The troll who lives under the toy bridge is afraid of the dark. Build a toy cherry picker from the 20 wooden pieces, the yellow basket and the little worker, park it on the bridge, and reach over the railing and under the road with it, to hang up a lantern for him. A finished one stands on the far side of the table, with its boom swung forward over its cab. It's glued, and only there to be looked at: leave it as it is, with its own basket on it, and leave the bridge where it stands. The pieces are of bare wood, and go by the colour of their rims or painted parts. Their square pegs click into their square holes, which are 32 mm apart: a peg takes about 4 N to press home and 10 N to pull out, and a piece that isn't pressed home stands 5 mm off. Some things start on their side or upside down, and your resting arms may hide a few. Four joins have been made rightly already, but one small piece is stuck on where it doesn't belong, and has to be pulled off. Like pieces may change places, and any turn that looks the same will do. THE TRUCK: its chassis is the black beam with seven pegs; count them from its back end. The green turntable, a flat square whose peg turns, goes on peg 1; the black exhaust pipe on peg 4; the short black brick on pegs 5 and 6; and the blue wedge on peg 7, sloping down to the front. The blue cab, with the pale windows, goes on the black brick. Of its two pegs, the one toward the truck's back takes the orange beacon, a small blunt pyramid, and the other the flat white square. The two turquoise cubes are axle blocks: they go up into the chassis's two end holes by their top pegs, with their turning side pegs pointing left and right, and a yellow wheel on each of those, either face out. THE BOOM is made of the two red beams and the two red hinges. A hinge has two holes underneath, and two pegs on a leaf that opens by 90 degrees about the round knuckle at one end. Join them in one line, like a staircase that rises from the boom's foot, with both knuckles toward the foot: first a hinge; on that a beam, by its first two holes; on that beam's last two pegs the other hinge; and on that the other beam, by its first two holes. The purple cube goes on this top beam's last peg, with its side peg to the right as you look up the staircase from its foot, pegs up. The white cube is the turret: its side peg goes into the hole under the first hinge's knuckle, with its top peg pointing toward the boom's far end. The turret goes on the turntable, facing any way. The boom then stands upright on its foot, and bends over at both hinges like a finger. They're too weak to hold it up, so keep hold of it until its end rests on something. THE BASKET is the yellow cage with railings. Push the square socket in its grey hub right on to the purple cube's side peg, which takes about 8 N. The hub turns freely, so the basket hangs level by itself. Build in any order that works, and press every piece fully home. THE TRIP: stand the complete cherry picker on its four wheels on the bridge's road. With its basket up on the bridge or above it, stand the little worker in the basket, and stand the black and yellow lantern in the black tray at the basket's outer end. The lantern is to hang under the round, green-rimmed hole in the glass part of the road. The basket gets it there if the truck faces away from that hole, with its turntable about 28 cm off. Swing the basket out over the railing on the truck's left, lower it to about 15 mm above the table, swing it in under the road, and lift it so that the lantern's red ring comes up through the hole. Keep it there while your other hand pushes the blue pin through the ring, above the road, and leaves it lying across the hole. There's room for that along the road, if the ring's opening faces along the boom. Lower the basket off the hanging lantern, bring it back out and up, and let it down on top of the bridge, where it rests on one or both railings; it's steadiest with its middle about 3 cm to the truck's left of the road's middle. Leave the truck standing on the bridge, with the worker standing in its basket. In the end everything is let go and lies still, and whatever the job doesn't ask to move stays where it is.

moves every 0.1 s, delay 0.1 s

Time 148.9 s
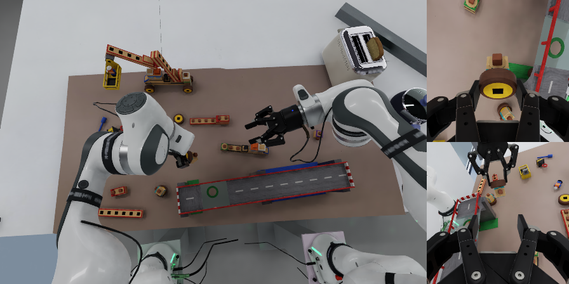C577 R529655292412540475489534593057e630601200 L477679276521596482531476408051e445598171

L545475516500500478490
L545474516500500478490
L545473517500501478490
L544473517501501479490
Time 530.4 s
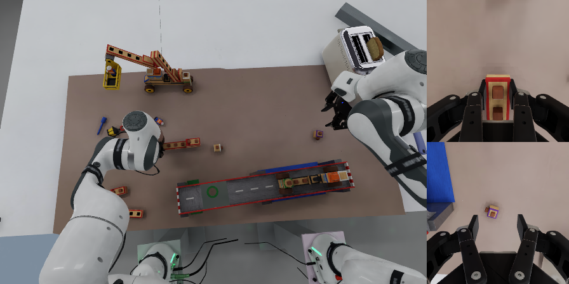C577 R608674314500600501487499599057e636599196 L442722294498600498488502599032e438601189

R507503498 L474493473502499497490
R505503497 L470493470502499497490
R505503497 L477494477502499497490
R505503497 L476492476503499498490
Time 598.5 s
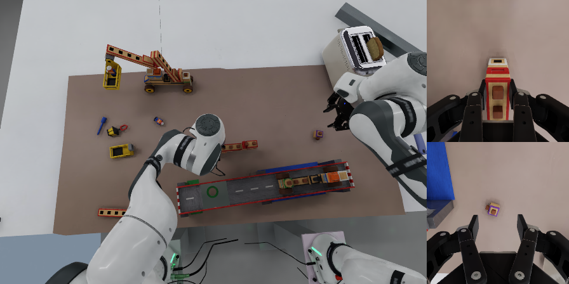C577 R610675313500600501488499599057e636599195 L506714291507600500491501600031e449604194

L514493505500499521490
L513494507500499521490
L511495508501499520490
L507495509502499516490
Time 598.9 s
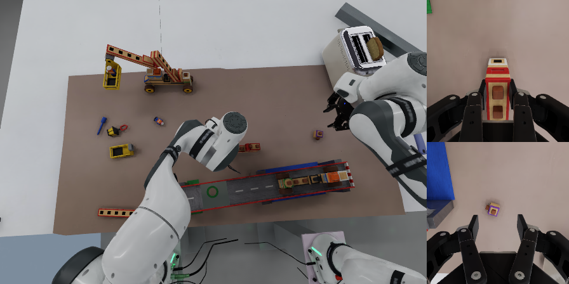C577 R610675313500600501488499599057e636599195 L509714290490599497492503600031e453607199

L505496509502498513490
L503497509503498512490
L501498508503498510490
L500499508504499509490
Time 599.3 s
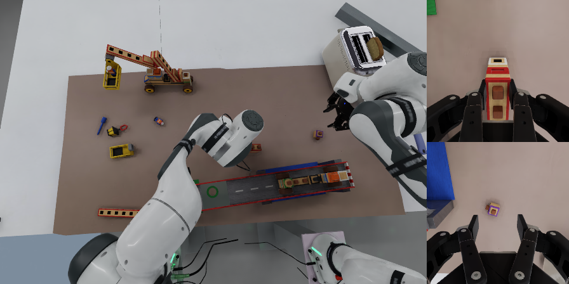C577 R610675313500600501488499599057e636599195 L512714291480598495492504600031e456610203

L499500508504499507490
L498501508504499506490
L498501507504499505490
L498502507504499505490
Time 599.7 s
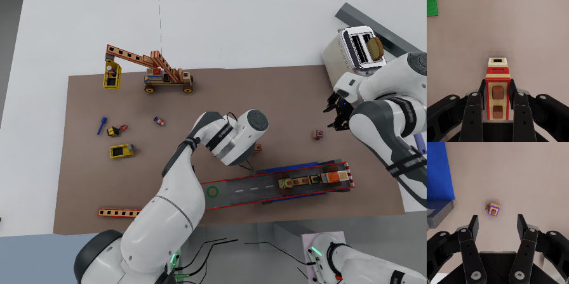C577 R610675313500600501488499599057e636599195 L512714291477597494492504600031e458611204

L498502507504499505490
L498502507504499505490
L498502507504499505490
L498502507504499505490
L497502507504499505490
L497502507504499505490
L497502507504499505490
L497502507504499505490
L497502507504499505516
L497502507504499505516
L497502507504499505516
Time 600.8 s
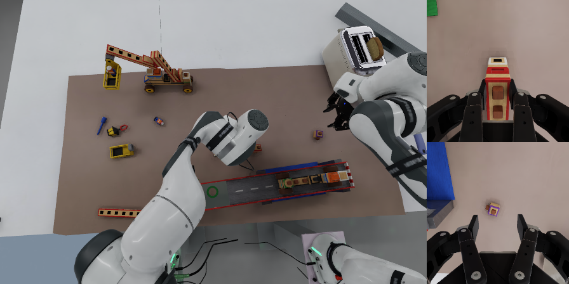C577 R610675313500600501488499599057e636599195 L512714291477597494492504600034e458611205

L497501507505499505510
L499497507504499504500
L500493505504499502500
L500492503
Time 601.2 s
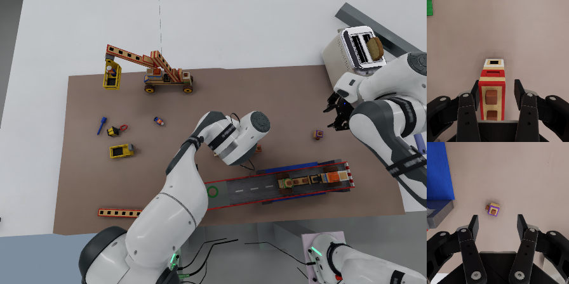C577 R610675313500600501488499599057e636599195 L512716292473596496491501600047e459612206

L498494501
L497496499
L496497498
L497497497
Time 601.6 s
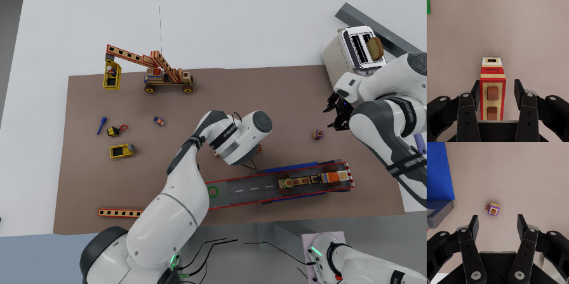C577 R610675313500600501488499599057e636599195 L512715293473596498491500600047e459612206

L497497497
L497497497
L497498497
L497498497
L497499496
L498500496
